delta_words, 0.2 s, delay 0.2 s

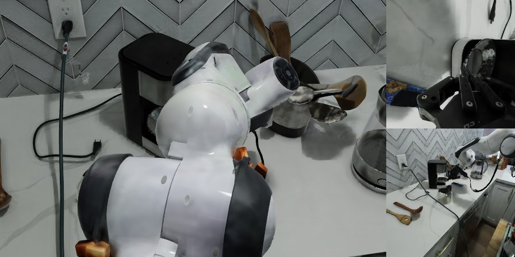R 11 803 861, -49 79 37, -61 -61 51, 6. Camera 879, 1 68 74, 100 -1 0

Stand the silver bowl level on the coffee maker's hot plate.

R down 2 away 5 tipaway 1 cw 1 close 6
